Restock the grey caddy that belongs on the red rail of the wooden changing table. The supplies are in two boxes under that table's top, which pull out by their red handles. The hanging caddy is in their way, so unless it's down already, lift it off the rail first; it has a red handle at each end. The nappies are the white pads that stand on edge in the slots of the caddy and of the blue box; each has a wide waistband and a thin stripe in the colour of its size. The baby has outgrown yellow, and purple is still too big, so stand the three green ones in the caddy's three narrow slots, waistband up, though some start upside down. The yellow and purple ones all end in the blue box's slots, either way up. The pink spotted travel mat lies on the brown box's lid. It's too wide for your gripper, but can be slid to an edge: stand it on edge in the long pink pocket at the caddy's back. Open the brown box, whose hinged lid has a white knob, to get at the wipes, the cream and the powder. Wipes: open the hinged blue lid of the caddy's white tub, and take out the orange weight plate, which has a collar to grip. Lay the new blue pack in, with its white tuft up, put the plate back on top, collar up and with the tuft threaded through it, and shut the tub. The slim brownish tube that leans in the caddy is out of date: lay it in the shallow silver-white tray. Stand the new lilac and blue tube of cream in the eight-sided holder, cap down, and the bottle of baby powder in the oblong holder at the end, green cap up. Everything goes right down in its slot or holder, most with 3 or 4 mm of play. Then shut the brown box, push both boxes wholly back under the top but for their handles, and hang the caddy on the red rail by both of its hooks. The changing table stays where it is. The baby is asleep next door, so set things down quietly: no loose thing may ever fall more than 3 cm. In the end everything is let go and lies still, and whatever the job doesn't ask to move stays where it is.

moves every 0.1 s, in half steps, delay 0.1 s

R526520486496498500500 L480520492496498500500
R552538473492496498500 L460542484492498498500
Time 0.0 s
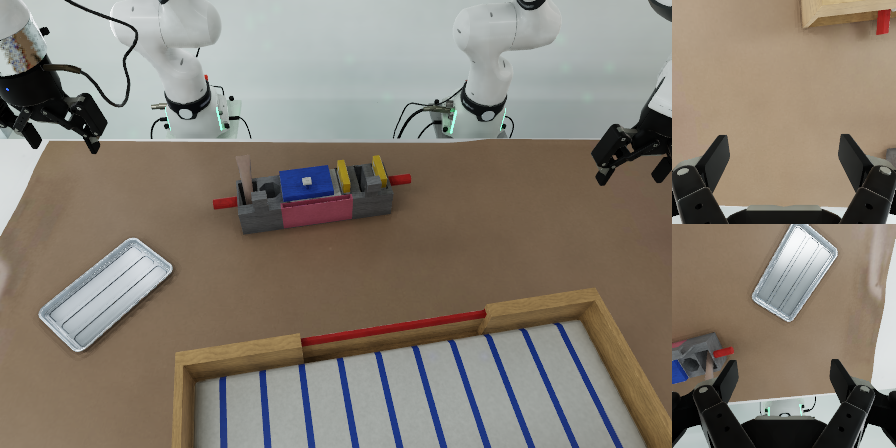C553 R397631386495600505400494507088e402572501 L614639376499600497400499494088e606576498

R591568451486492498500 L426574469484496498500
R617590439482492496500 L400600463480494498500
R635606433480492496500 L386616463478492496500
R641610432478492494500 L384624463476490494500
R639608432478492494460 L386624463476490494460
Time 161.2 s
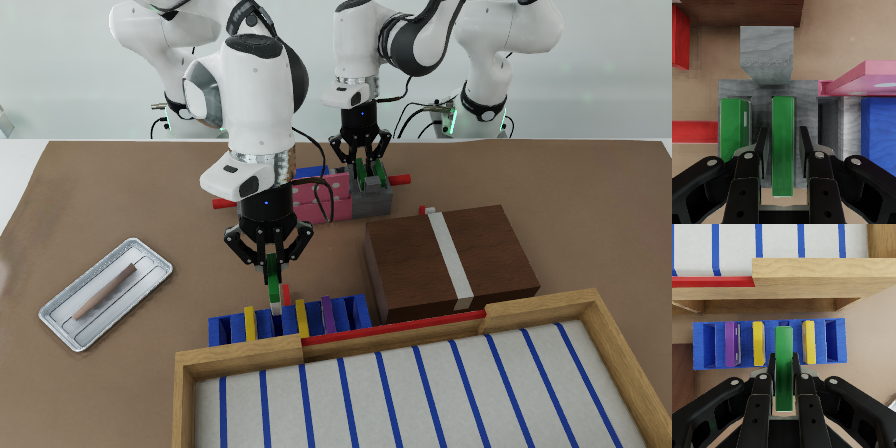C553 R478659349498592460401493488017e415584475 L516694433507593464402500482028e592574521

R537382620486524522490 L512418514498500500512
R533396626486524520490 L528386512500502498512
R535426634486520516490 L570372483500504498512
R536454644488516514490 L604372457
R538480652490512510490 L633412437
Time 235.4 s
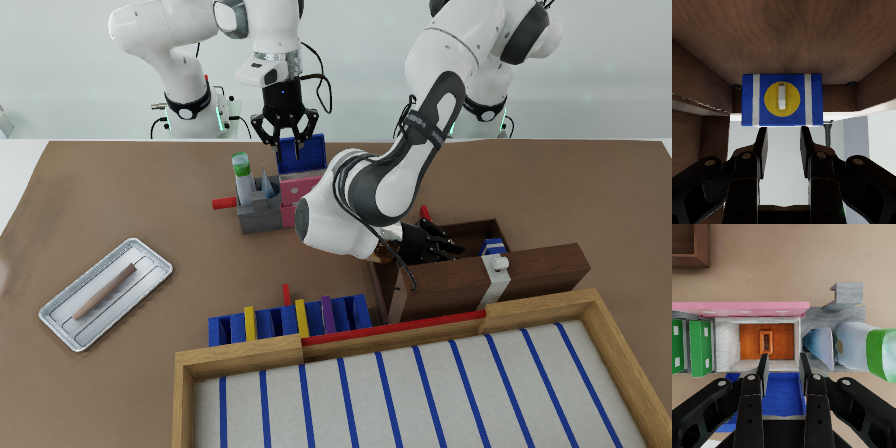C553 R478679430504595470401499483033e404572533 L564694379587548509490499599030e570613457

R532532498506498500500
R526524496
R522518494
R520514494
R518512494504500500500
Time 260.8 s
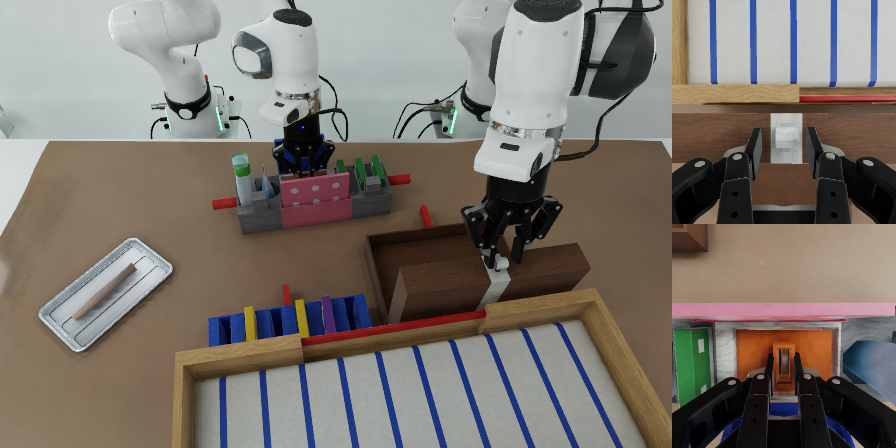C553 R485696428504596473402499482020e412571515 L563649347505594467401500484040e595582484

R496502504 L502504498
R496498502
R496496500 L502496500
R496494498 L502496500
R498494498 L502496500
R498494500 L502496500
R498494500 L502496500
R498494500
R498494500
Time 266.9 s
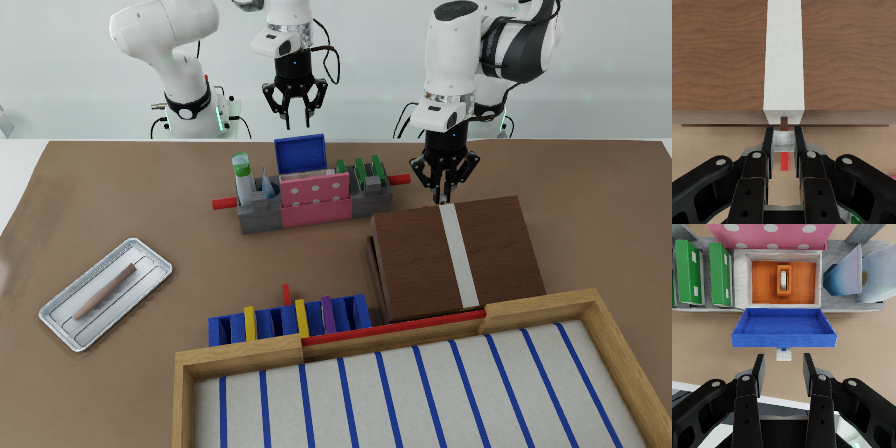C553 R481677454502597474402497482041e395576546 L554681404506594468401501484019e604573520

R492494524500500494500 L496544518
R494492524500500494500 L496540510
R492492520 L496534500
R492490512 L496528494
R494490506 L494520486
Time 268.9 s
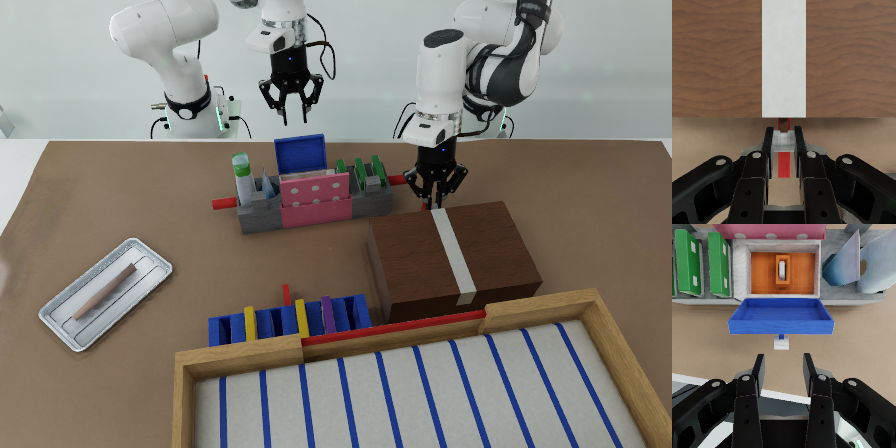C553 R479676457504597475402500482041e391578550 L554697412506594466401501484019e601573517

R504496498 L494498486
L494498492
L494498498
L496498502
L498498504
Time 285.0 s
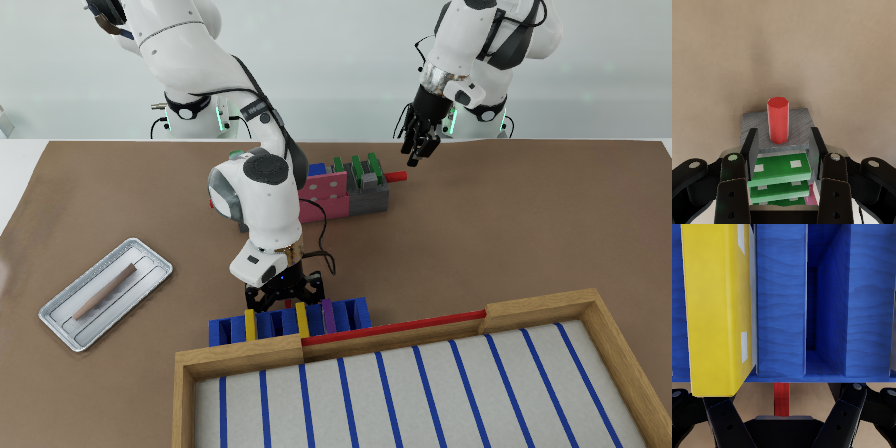C553 R480714353504596474401500484081e420599458 L541689440475595482518487403045e615577542

R515494428496500500500 L498498496
R515494422494498500500
R513492422490498500500
R513488418486496498500
R511484416480498498500
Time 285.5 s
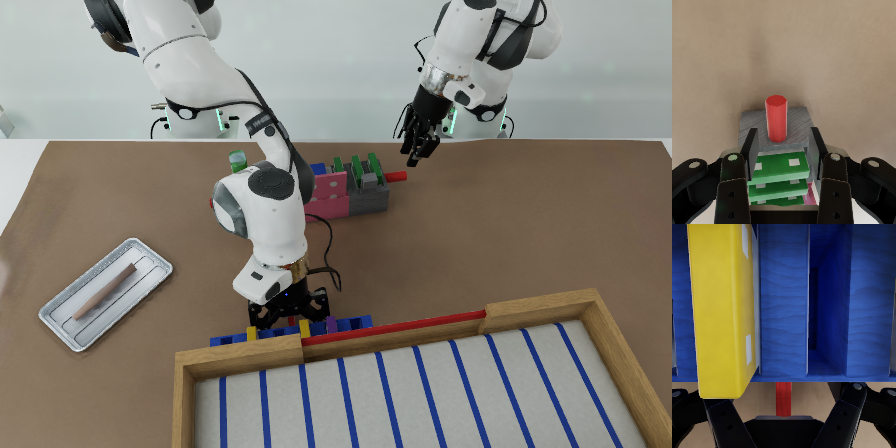C553 R482714343504595470401500484081e422605454 L541688440475595482518487403045e614577542

R513480414474498496500
R515478414470498494500
R515476418470500494500
R511478438478500496500
R511478442480500496500
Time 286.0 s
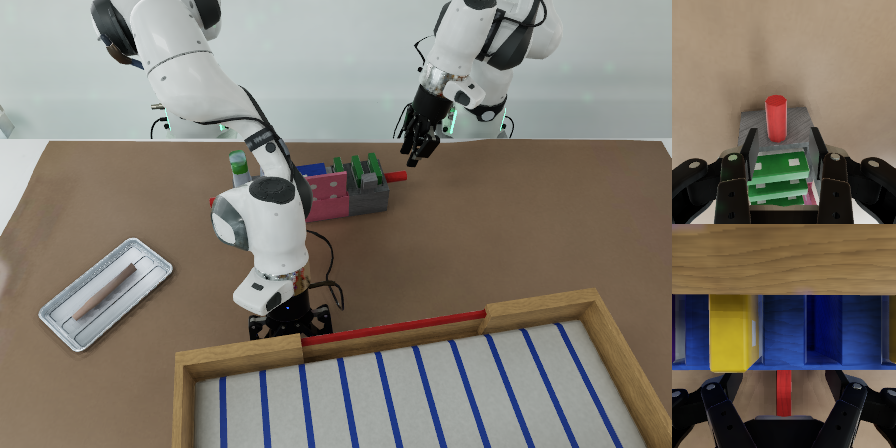C553 R484712332506591458401499483081e424609451 L541688440475595482518487403045e614577542

R511478444480500496500
R509478442480500494500
R507482450484500496500
R507482454486500496500
R504484456486500496500
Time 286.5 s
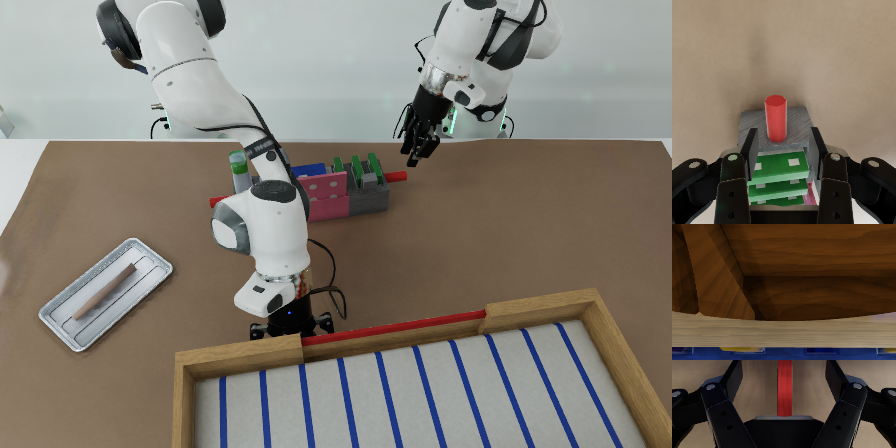C553 R485711326508586450401499483081e425611450 L541688440475595482517486402045e614577542

R504484456486500496500
R504484456486500496500
R504486456486500496500
R502486458486500496500
R502488464490500498500
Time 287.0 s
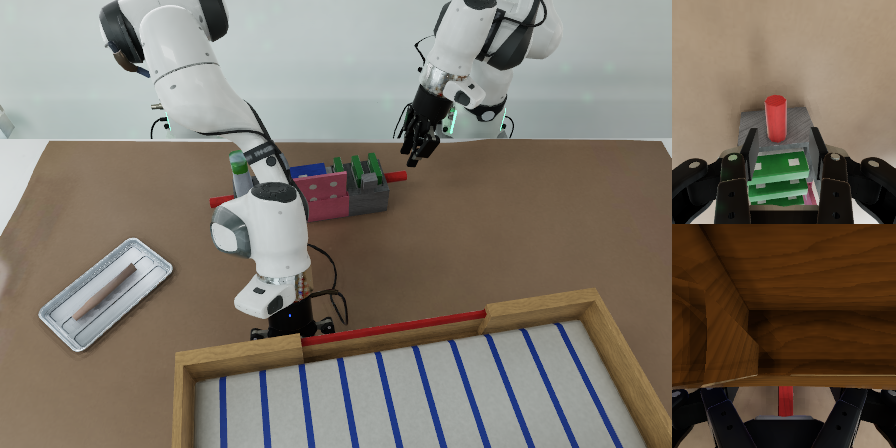C553 R486709323509583445401499483081e426613450 L541688440475595482517486402045e614577542

R500490470492500498500
R500490474494500498500
R498490478
R498492480
R498492480
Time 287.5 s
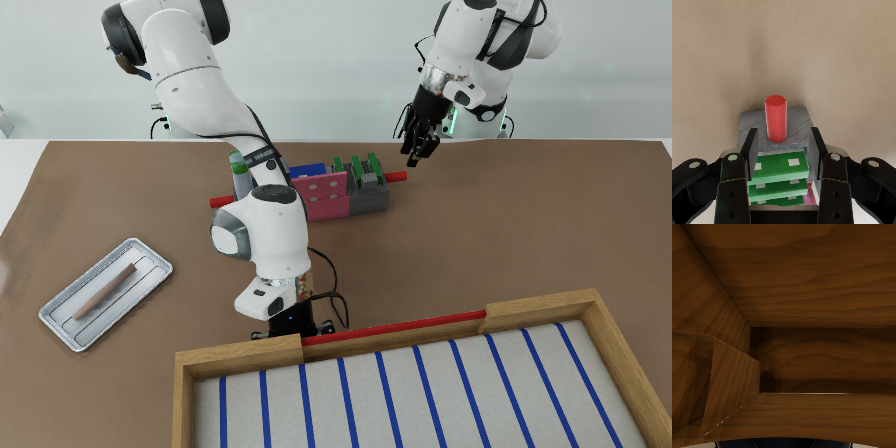C553 R486709321509582444402499483081e427614449 L541688440475595482517486402045e614577542

R498492480
R498492482
R498494486
R496496492
R496498496
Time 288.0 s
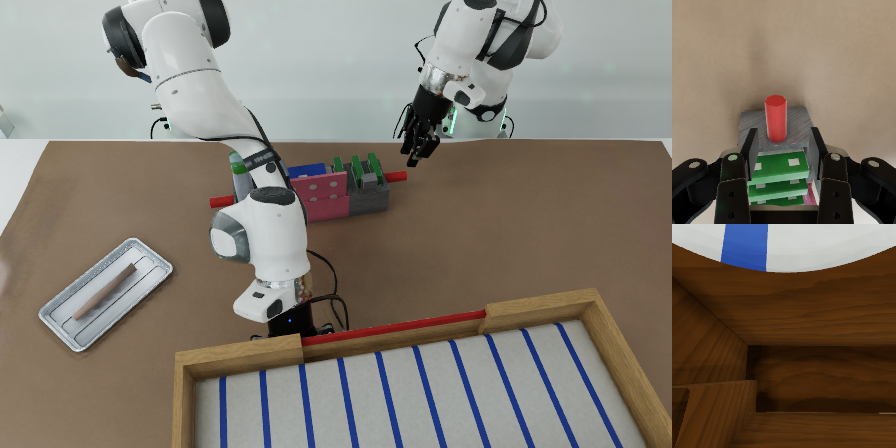C553 R486708319510581442402500483081e427615449 L541688440475595482517486402045e614577542

hold
hold
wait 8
R494486520 L496500504
R492474540 L492500508500498500500
R487450568504504498500 L490500508
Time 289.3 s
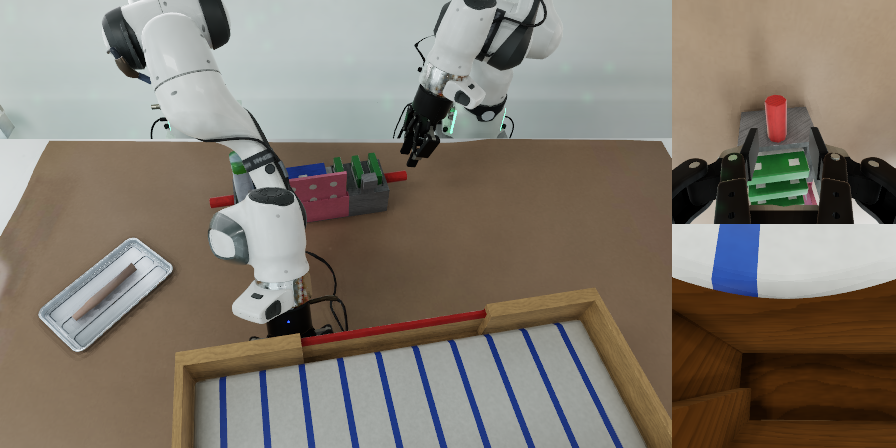C553 R486708318510580441401500483081e426613450 L541688440475595482517486402045e614577542

R481426596506506496500 L490500508
R467404626518522486500 L492500508
R452392647530538474500 L494500506500494502500
R432418677540548466500 L496500506500494502500
R418448701546552463500 L496500506500494502500
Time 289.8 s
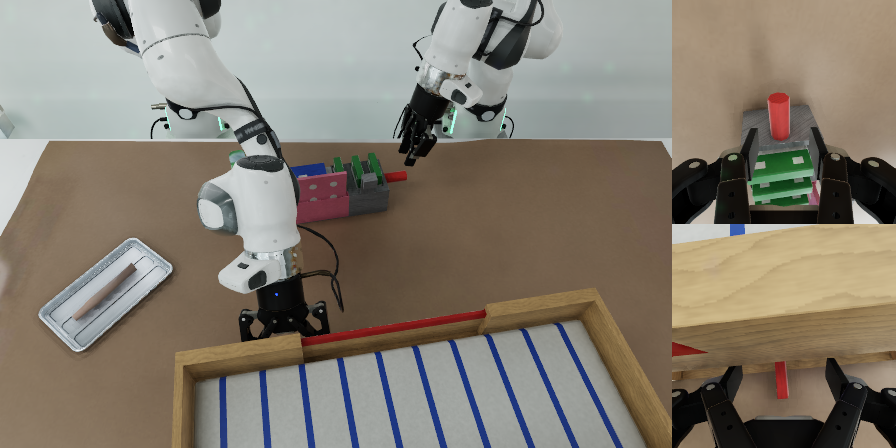C553 R482694326511582443401510496081e423602457 L540688441475595482516485402045e614577542

R410482719546554463465 L496500506502494502500
R407504729546554463465 L496498504502494502500
R407512731546554463467 L496498504502494502500
R407510729544552462483 L496498504
R408506727542552464500 L498498504
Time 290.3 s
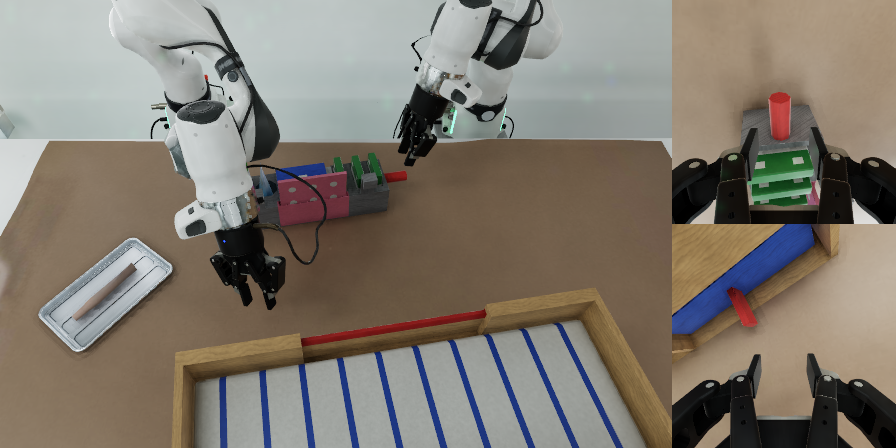C553 R467689353517590460412533535047e412584475 L540689441475595482518486403045e614577542

R406504725540550466500
R406502723540548466500
R408500721538548466500
R410500719538548464500
R410500717536548464500
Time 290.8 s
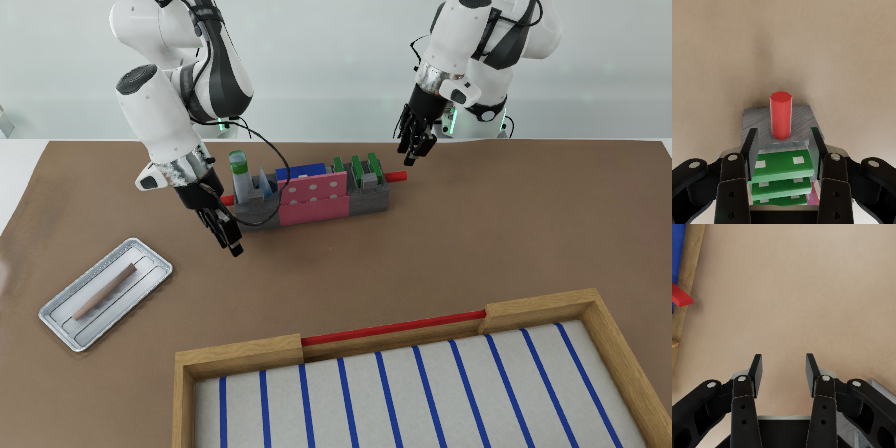C553 R449689386530592476445538574046e408573500 L540689441475595482519486403045e614577542

R414498707534546464500
R420496699532544464500
R440496667524534470500 Le494502510
R460496638518528474500 Le494502512
R485496604512520480500
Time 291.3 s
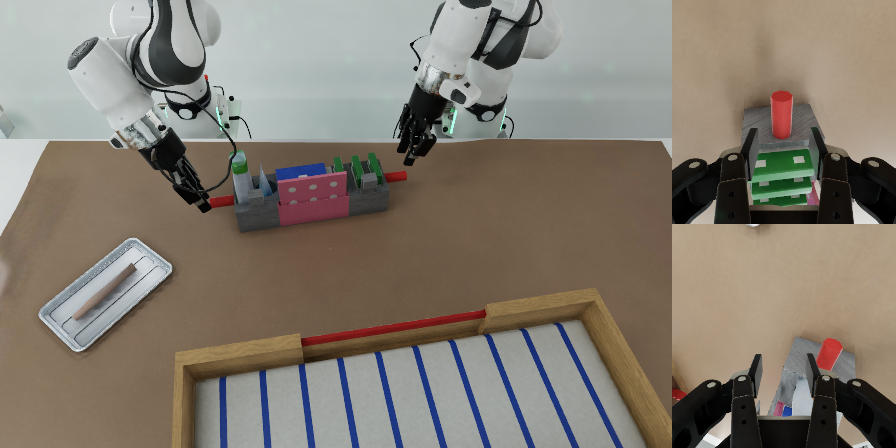C553 R433690410540590482472530591046e406571521 L539689441475595482519487403045e614577542

R499498582510514484500 L506498498
R507500564506508488500 L508498496
R511500552504504490500 L506500498
R514500544504502490500 L504500500
R516498542502500490500
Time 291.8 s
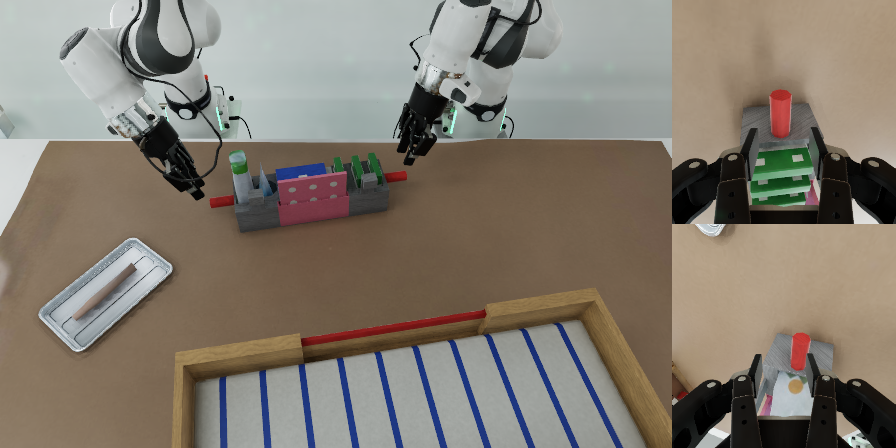C553 R430689416542589483480528594046e405572530 L539688441475595481520486403045e613578543

R516498540502500490500
R516498540502500490500
R512496536500498494500
R506494524
R504492514
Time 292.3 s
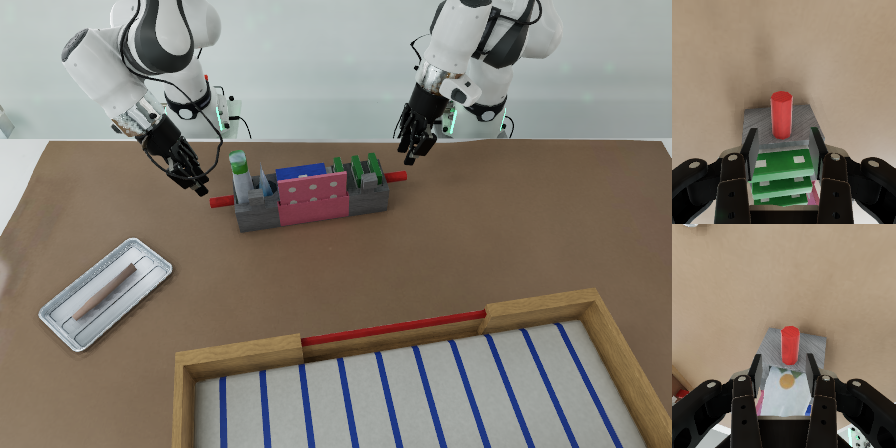C553 R432690421545588485483526595046e405572532 L540688441475595482519486403045e613578544

R502494504
hold
R502502496
R502504494
R502504494
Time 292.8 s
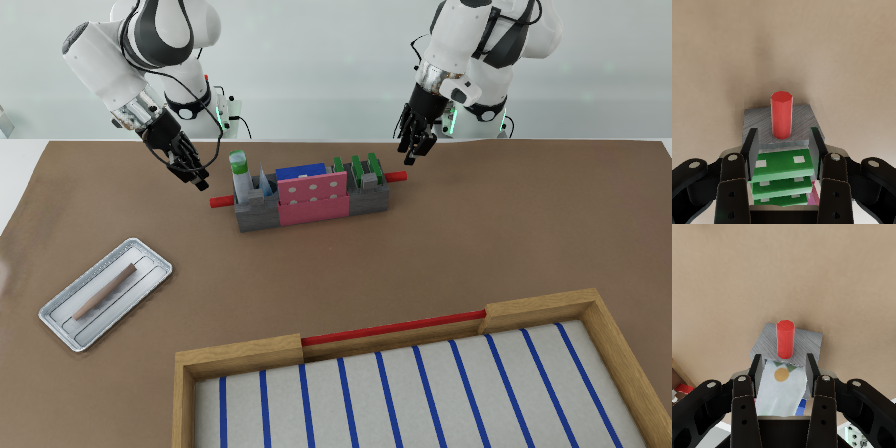C553 R432689422546587483481528594046e406573536 L540688441475595482519486403045e613578544

R502504494
R502504494
R502504494
R502504494
R502504494
R502504494
R500504494
R500502494
R500500492
R500500494
R500498496
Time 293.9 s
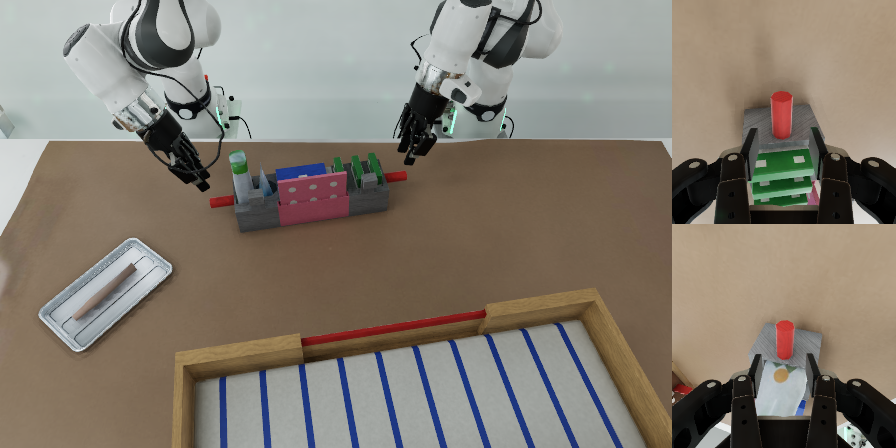C553 R432689422546587484481527594046e406573535 L540688441475595482519486403045e613578544

R498500498
hold
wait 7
R508518502 L494520498
R518536500 L488538498
R518536502 L488540498
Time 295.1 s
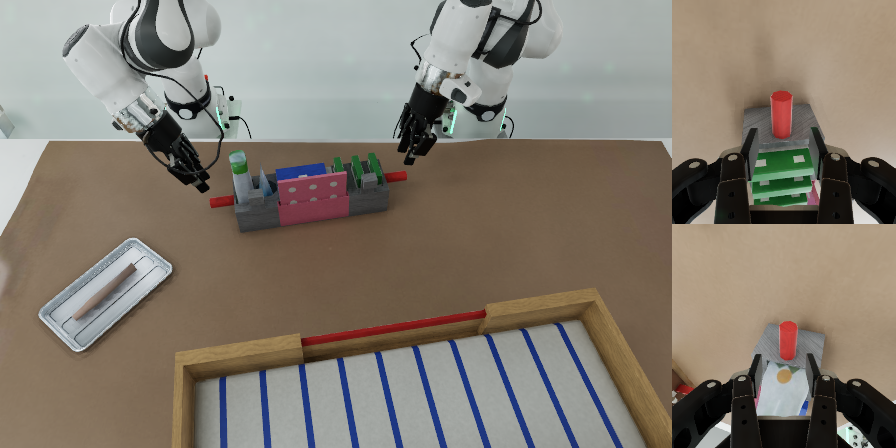C553 R433690421546587483482528594046e406572533 L539688441475595482519487403045e612577543

R522546504 L486552494
R522546504 L486558492
R522544504 L484560492
R520536504 L486554494
R518530504 L486550496
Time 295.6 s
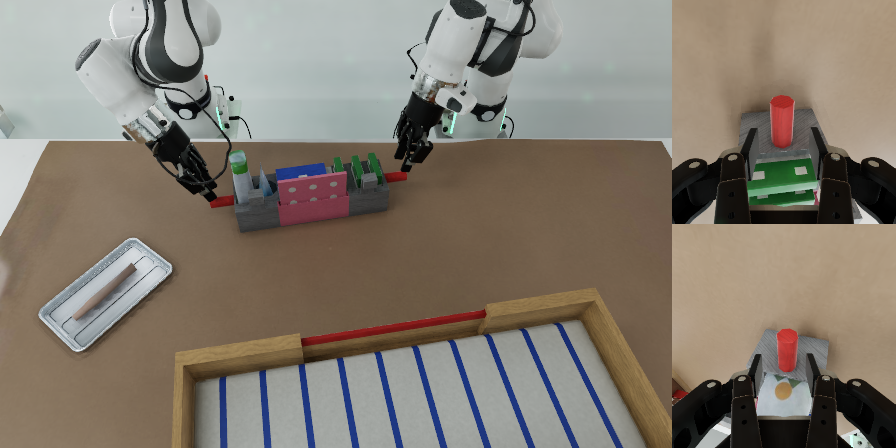C553 R435696420546587483483528595046e405571527 L538694440475595482519487403045e610576538

R516524502 L486542498
R516520500 L486538498
R516520498 L486538498
R518520498 L486538498
R518520498 L486538496
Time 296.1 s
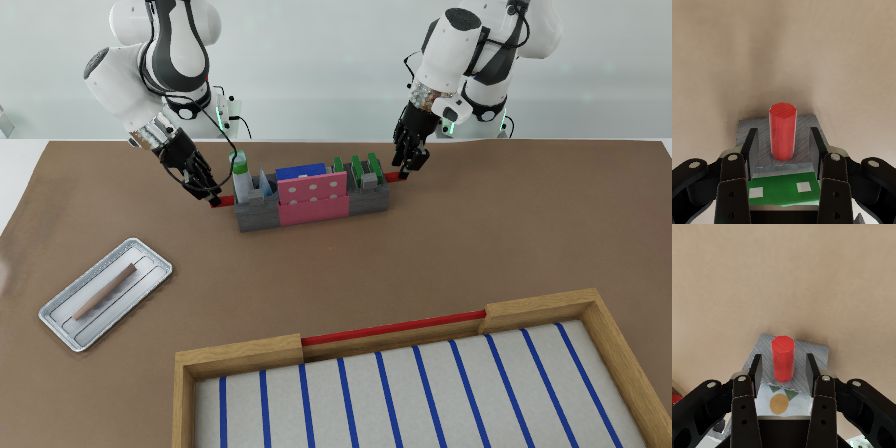C553 R437700421546587483483527595046e405571523 L537699440475595482519487403045e607575533

R516514496 L488532498
R514510496 L490526498
R512504496 L490520500
R512500496 L490516500
R510500496 L490516500
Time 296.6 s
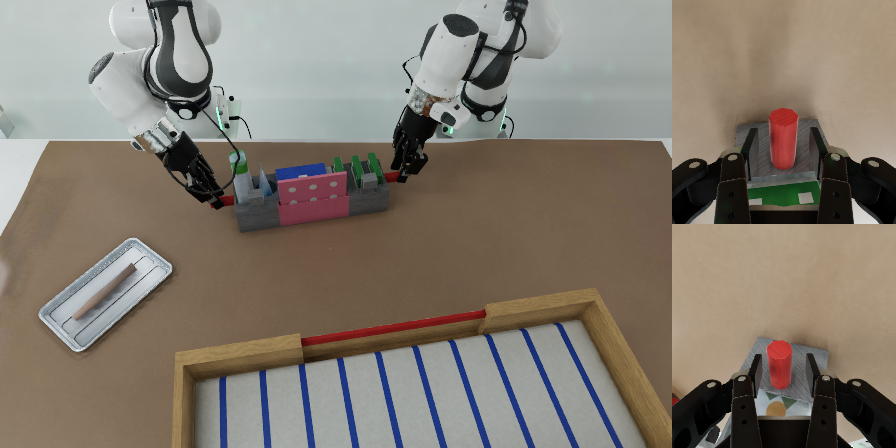C553 R438702421546587484482527595046e405571520 L537701440475595482519487403045e606574530

R510500496 L490516500
R510500496 L492516500
R506502496 L496514500
R504502498 L500508500
hold
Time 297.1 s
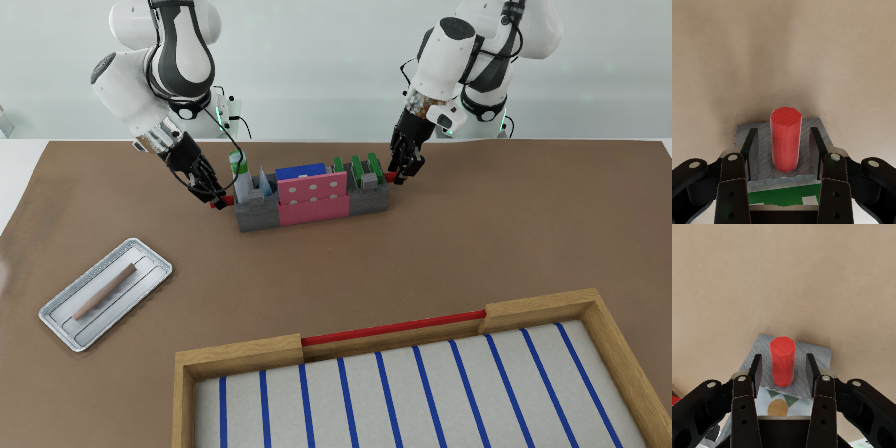C553 R439702420546587484481528594046e405571520 L535703440475595482519486403045e605574528

hold
L502494498
L502494498
L502494498
L502494498
L502494500
L500494500
L500494500
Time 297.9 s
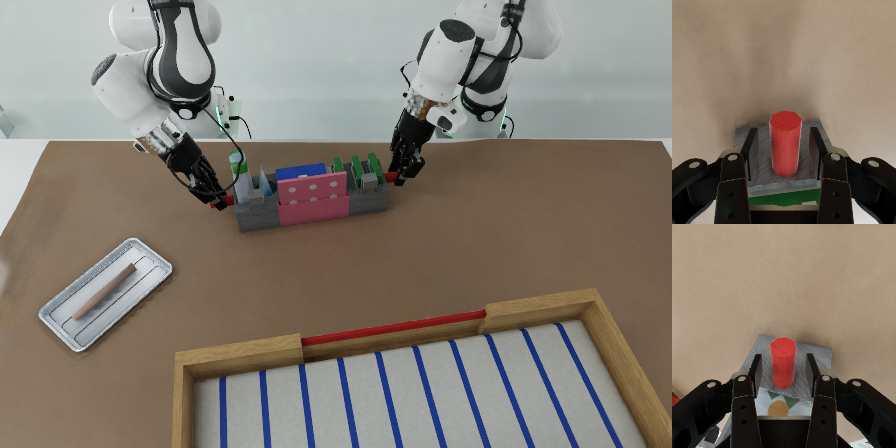C553 R439703420546587484481527594046e405571519 L536703439475595482519486403045e604574527

L500494500
R498498500500502498460 L500496502498500502460
R498498500500502498460 L500496502500500502460
R498498500500500500460 L500498502500500500460
R498498502500500500473 L502500502500500500471
R498498502500500500477 L502502502500500500476
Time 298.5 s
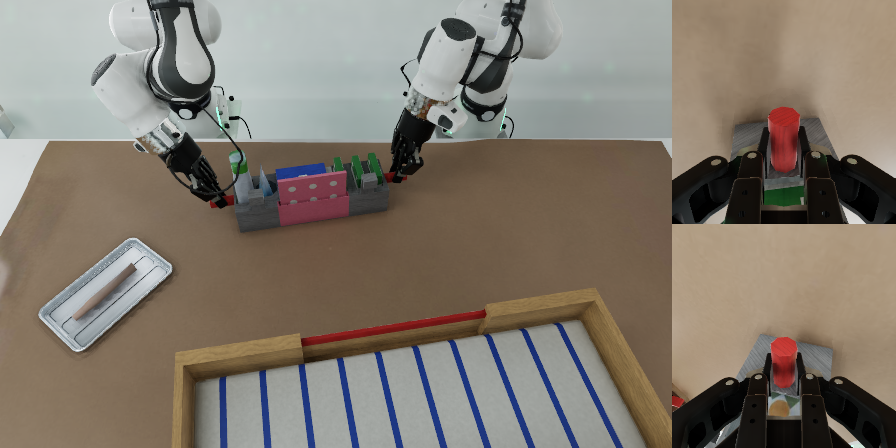C553 R439702420546587483482528594024e405571519 L535702439474595482519486403024e605574527

R498498502500500500477 L502502502500500500476
R498498502500500500477 L502502502500500500476
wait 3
L502502502
R498480502 L502482502
R498462500 L504462502
R502442494 L506440496
R504422486 L510420488500500498490
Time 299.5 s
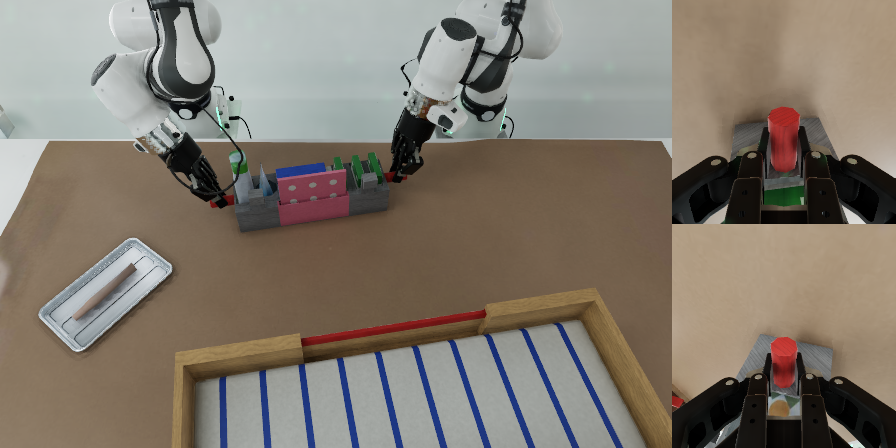C553 R440702421546587485481526595024e405571520 L536702440474595483518488403024e606574529

R514412458 L520414456
R523408430 L529412426
R523420430 L529428420494500498490
R527434418 L535444408
R531450412 L539456400
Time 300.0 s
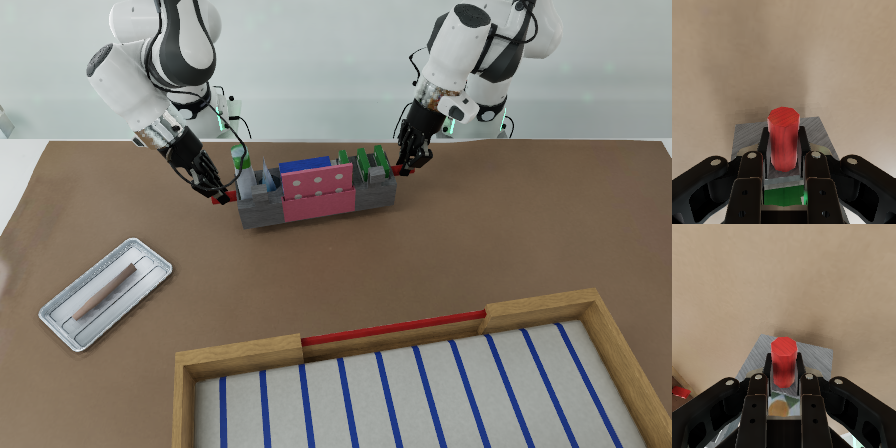C553 R443694415547587484481527594024e405571521 L539693435473595483519488402024e609575533

R537460400 L545462390
R541468390 L547468381
R541472384502504500490 L549470373
R541474382 L547472369498502494490
R541472380 L547472367498502494490
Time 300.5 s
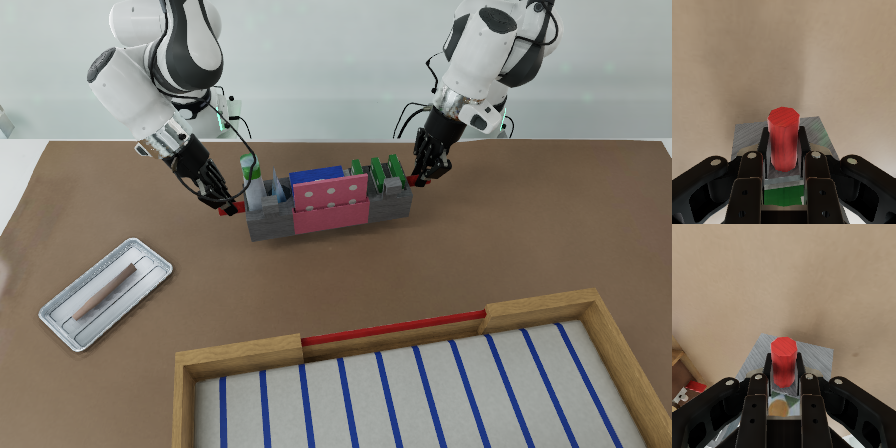C553 R450689403547587484481528594023e406571512 L546689422473595483519488403024e608574528

R541470380 L549470365498502494490
R543468382 L549470367498502494490
R543468384 L551470367498502494490
R545468384 L551470369498502494490
R545468384500506500490 L553468369498502494490
